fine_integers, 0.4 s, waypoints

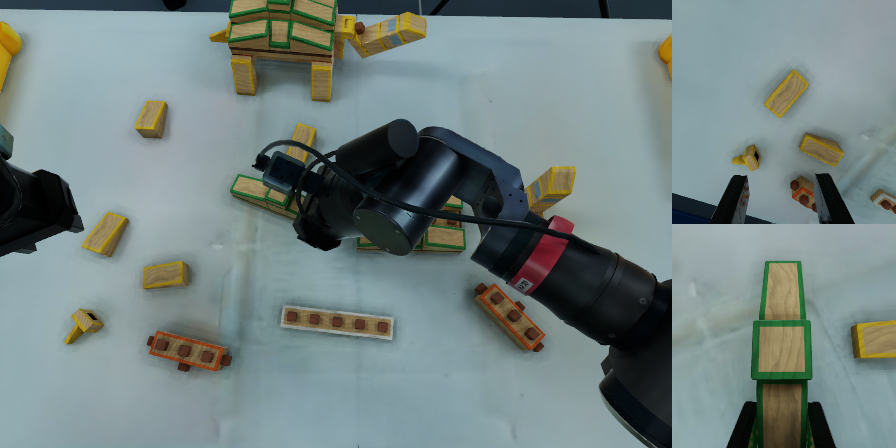R 350 35 39, 19 47 -86, 93 -36 0, 31. L 279 332 152, -1 0 -100, 44 -90 -1, 47. Camera 154 0 623, 29 0 -96, 2 -100 1
35041,3534,3924,-22865,-15738,-6277,3115,27947,33202,15210,-30557,-7046,84,4693

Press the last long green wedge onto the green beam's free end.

34852,3344,3884,-22927,-15777,-6136,0,27974,33201,15239,-30537,-7043,77,4780
